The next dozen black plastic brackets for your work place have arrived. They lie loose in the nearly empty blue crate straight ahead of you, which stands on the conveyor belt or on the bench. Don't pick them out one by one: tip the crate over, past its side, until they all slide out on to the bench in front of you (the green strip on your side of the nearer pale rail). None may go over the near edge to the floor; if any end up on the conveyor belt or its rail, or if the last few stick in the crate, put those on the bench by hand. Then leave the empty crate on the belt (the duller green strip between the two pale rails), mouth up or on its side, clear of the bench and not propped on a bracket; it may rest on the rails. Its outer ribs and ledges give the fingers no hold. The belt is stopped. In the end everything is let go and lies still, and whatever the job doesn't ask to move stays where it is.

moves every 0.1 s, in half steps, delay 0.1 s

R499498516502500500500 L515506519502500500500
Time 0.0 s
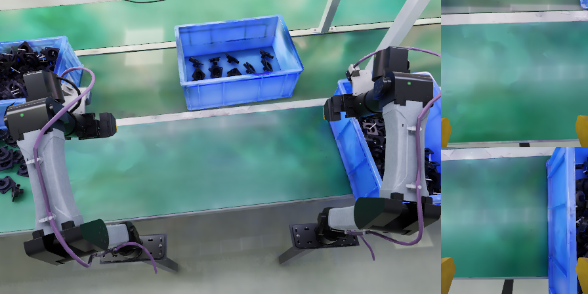C561 R585660363496590544600501508093 L407657351496588547600499509093

R496496530506498500500 L530512538506500500500
R495494548508498500500 L543518560508498500500
R495488562512498501500 L546520575510494501500
R492480570516498501500 L543518585514490503500
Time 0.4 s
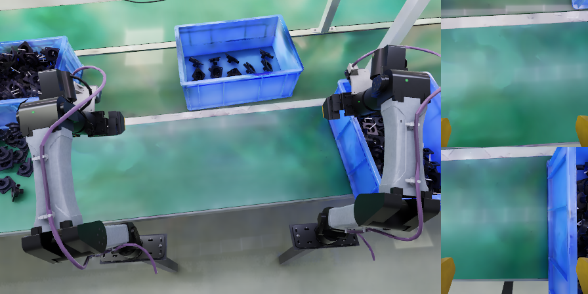C561 R585661366495590542600501508093 L413660355498588548600499506093

R495474554518500501500 L526512564512490503500
R493472554518500501500 L524510563514488503500
R493472558518500503500 L528508568514488503500
R490472570520498503500 L544516581514490503500
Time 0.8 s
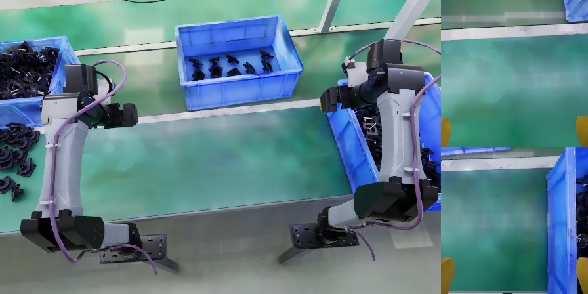C561 R585661373495589546600501509093 L420663364497586551600499508093

R491476556516498503500 L530514564512492501500
R489476555518498503500 L526512564514490501500
R489472559518498503500 L530510568516490503500
R486470569520498503500 L546512581516492503500
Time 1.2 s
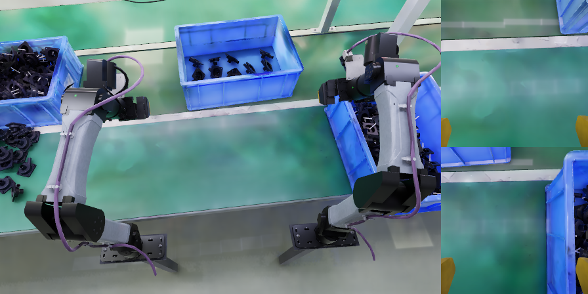C561 R584661380495587549600500510093 L426666373496584554600499509093

R489474557518498503500 L532512564512492503500
R487476557518498505500 L528508566514492501500
R489472559518498505500 L530500572518490501500
R486472571520498505500 L545504585520492501500
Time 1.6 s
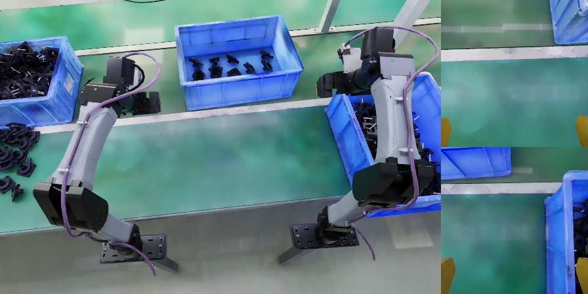C561 R584660387495585552599500510093 L432671381494583556600500510093

R487476559518498505500 L536498570516494501500
R485476557516496505500 L534492572520494501500
R485474561518496505500 L534484576522492501500
R482472573520496505500 L547488589524492501500
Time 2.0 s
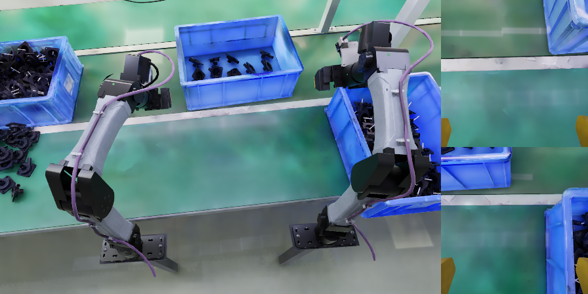C561 R584661393494584554599500511093 L437675389493582556599501510093

R483476557518496505500 L538490570520494501500
R485476559518498505500 L536496570518492501500
R484474563518498505500 L536492574520492499500
R484474575520496505500 L545496591522492499500
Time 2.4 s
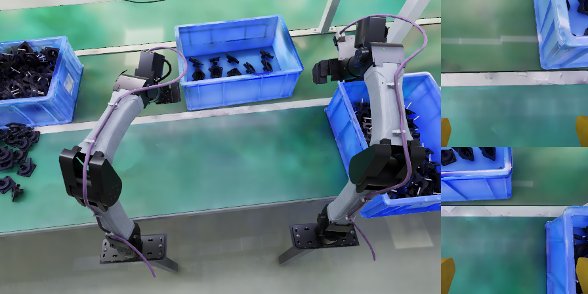C561 R583660401493581558599500512093 L444678399492579561599502511093

R485478561518496505500 L536496570518494499500
R485482559516496505500 L534500568516494501500
R482478563518496503500 L536496572518494501500
R482476575520496505500 L545498589520494501500
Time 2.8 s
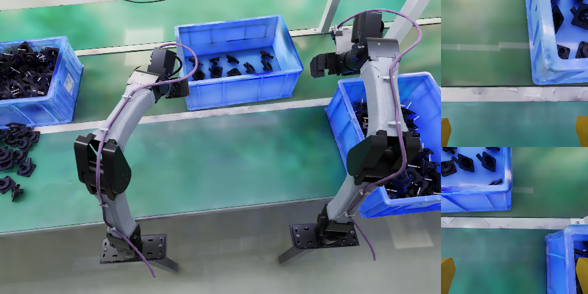C561 R582661409492579561599500512093 L450681408491577564599502512093

R483480559518496505500 L536500568518494501500
R483484559516498505500 L532506564516494501500
R483484557516498505500 L527502562516494499500
R482484563516498505500 L530498570516494499500
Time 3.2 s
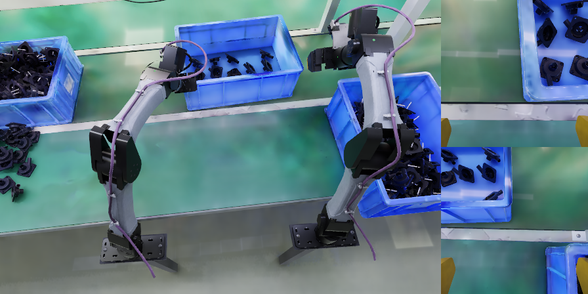C561 R581662416492577563599500513093 L455685417490574566599502513093

R485486559516498505500 L528502564514494499500
R485486551514498503500 L527502552512496501500
R486484543514498503500 L520502541512496501500
R484482539514498503500 L514498537512496501500
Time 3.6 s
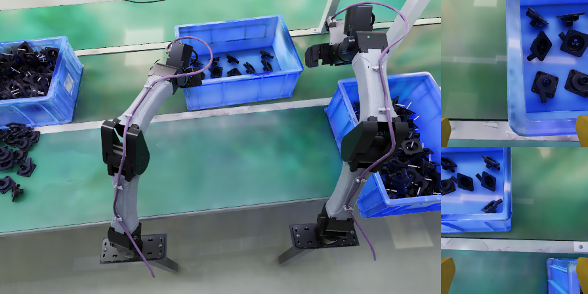C561 R581663422491576565599500513093 L459687425490572569599501513093

R486484537514498503500 L512498535510496501500
R488486535512498503500 L510496535510496501500
R488488535512498503500 L510498533510496501500
R488486535512498503500 L508500529508496500500
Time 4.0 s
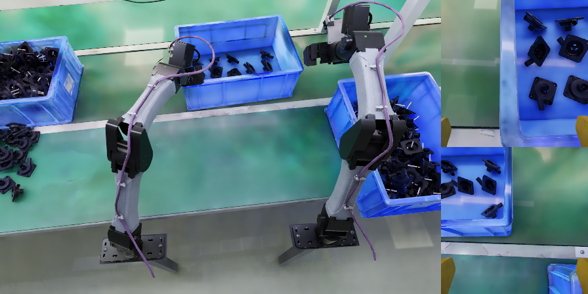C561 R580664425491575566599500514093 L460689428490571570599501514093

R488486533512498503500 L508500529508496500500
R488484529512498503500 L507498524508496500500
R489482525512498505500 L505496518508496500500
R487480523512498505500 L505494516508496500500
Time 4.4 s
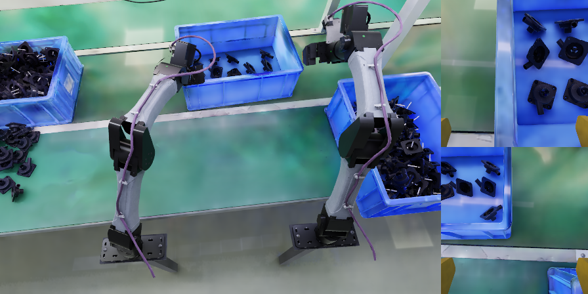C561 R580665426491575566599500514093 L460690430489571570599501514093

R487480521510498505500 L505492516508496500500
R489482519510498503500 L505494516508496500500
R487482519510498503500 L505494516508496500500
R489486515508498502500 L505494512506498500500
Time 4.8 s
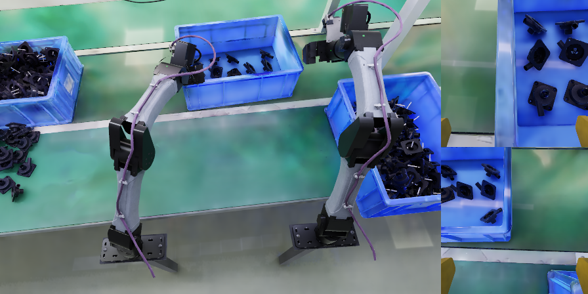C561 R580664427491574567599500514093 L460690430489570570599501514093

R491490512506498502500 L506494508
R498494508 L504494504
L502496502
hold
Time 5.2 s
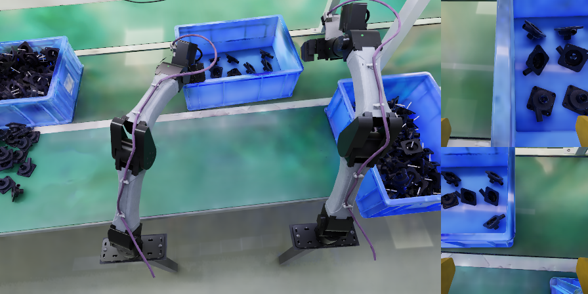C561 R579663429489571569599501515093 L461689432488568572599501515093

hold
hold
L491518516500500500460
L482532529500500500460
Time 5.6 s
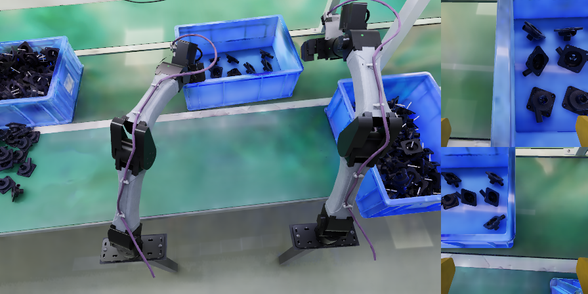C561 R578663429489571569599501515093 L461689432488568572599501515084

L476540537500500500478
L480532527
L476520527
L476508527
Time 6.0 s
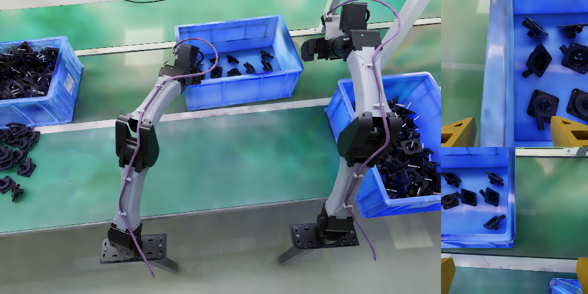C561 R578663429489571569599501515093 L461695436487568572599501516054

L480512527
L481518523
L483520519
L485516517
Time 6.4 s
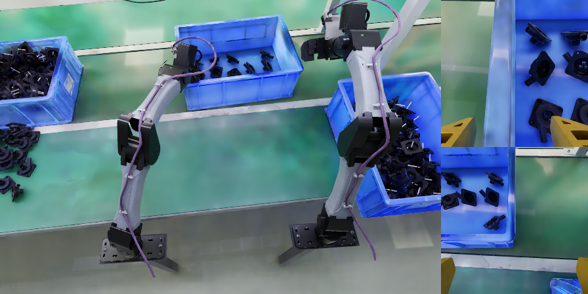C561 R578663429489571569599501515093 L459697439487567573599501517054

L485518515
L485520515496504500500
L483518511494504500500
L484518507494504500500
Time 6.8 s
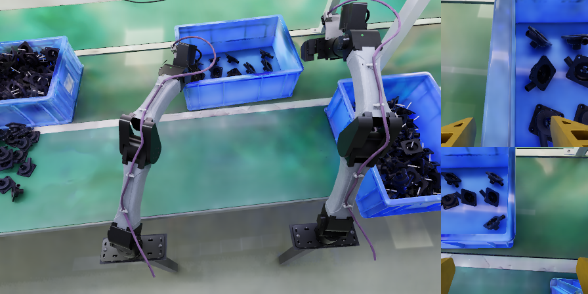C561 R578663429489571569599501515093 L459697442487566574598500517054

L484516501492504500500
L484514497492506500500
L486514497492506500500
L486516495492504502500
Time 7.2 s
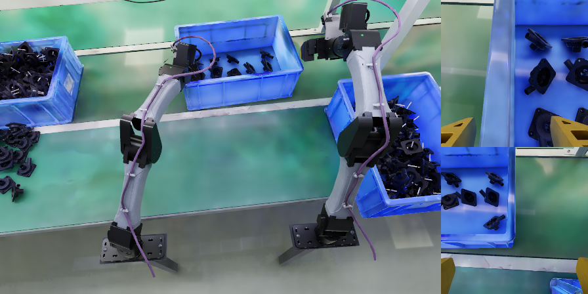C561 R578663429489571569599501515093 L459698443487566574599499517054

L486514495492504502500
L492514494494504502500
L498512492494502502500
L500510494
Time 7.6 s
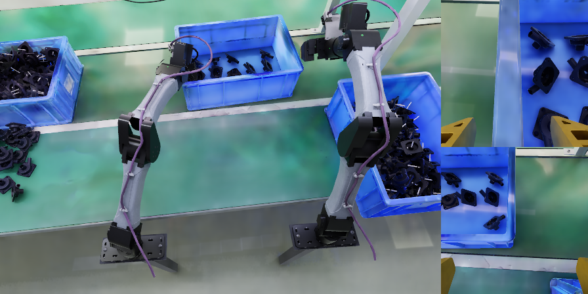C561 R578663429489571569599501515093 L457699443489567573599500516054

L502510494
L500508494
L500508494
L500508494
L500508494
L500508494
L500508494
L500508494
L500508496
L500506496
L498506496
L498506496
L498506496
L498506496
L498506496
L498506498
R500500500500500500483 L498506496498500500460
R500500500500500500483 L498506496498500500460
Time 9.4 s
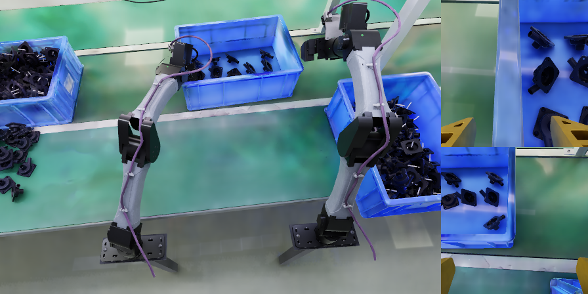C561 R578663429489571569599501515089 L457699443489567573599499516045

R500500500500500500491 L498506498498500502466
L500506498498502502484
L500506498498502502485
L498506498498500502485
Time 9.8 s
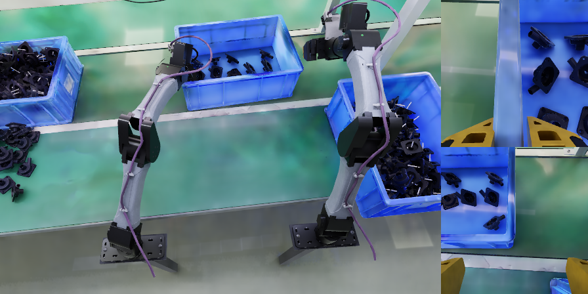C561 R578663429489571569599501515077 L457699443489567573599499516017

L502500494502500500490
L504494492508500500490
L503492486512500501490
L501490484514500501490
L503488482516500503490
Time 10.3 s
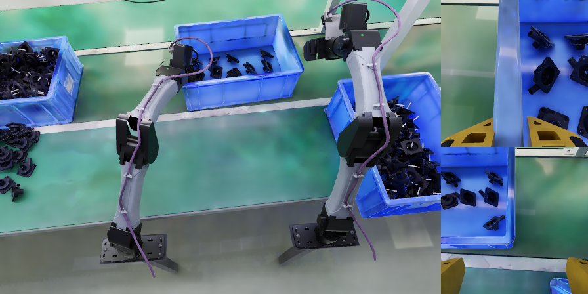C561 R578663429489571569599501515077 L457698442488566575599500516017

L503488478518500503490
L503488474520498503490
L504486472522498503490
L504486468524498503490
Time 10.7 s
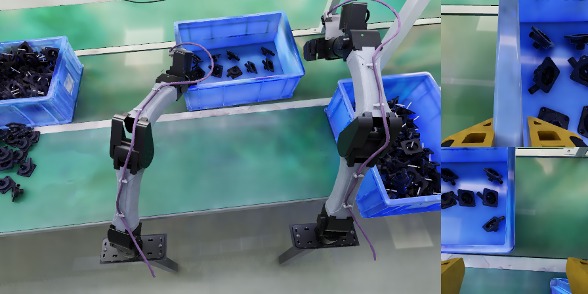C561 R578663429489571569599501515077 L457696439488558580599500515017

L504486464526498503490
R498502502 L504486458528496504490
R496506504 L505488454530496504490
R491512512 L505488450532496504490
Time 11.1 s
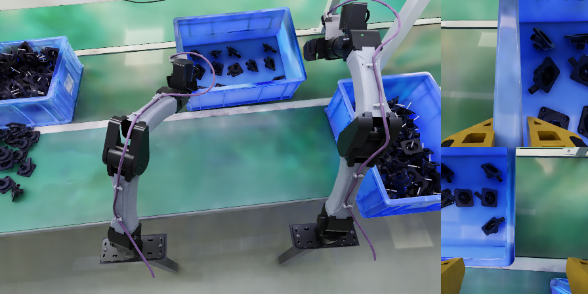C561 R578663429489571569599501515077 L458694433488547587599500514017

R489518517 L507490446534496504490
R484526527 L507492444536496504490
R480528535 L507494442536496504490
R479530545 L507496440536496502490
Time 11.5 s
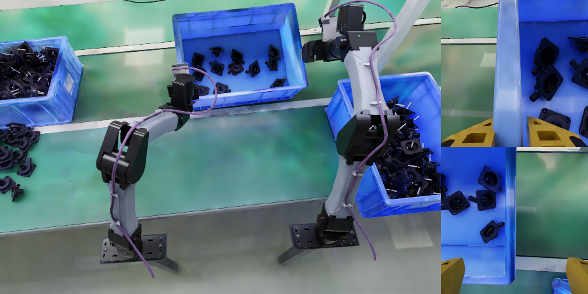C561 R577667431488573568599501516077 L459693426486531594599501514016

R479530553506502500500 L509498438538496502490
R483530557508502500500 L509502438536496502490
R487526553508502500500 L509502442534496502490
R492520544508504500500 L509504450528496502490
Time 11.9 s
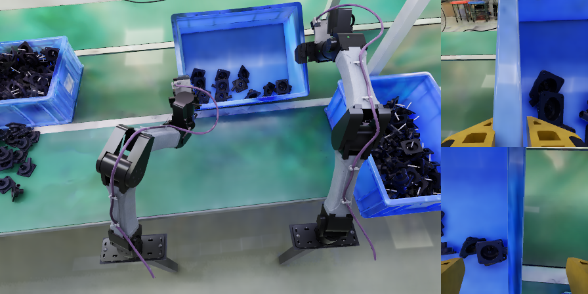C561 R574674438487573567598502517077 L460693419486514598599502514016

R494510538508504498500 L507504454526496501490
R492502532508504498500 L508506456524496499490
R492500528508504498500 L506508458522496501490
R495502524506504498500 L506508462518496501490
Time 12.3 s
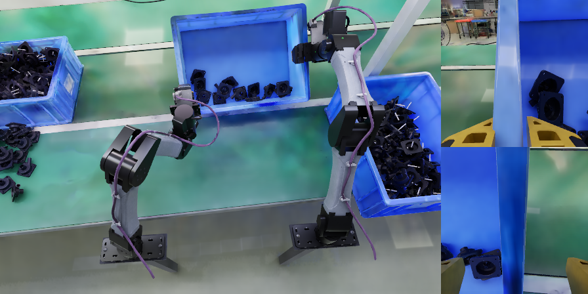C561 R574678442487573567598502517077 L461693414486502599599502514016

R497502518506504498500 L506506468514496499490
R497500518506504498500 L506506468514496499490
R497500514 L506508466514496499490
R497502514 L506508464516496499490
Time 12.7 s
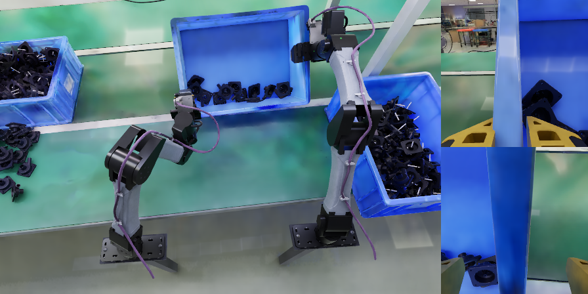C561 R573679444487572568599502517077 L461694411486496599599502514016

R497502514 L506506468512496499490
R497502512 L505504474508498498490
R497498510 L505504480506498498490
R497496510 L505504480
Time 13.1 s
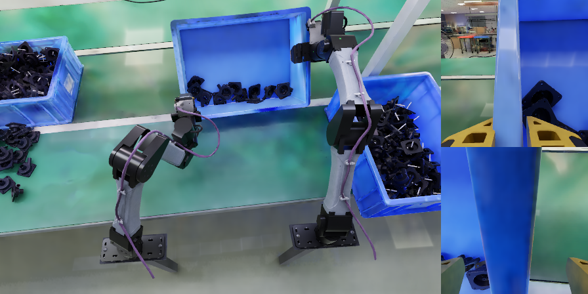C561 R573680444487573568599502517077 L462694409486491599599502514016

R497494510 L505504480
R496496508 L505502482
R498498506 L505502484
L505502484
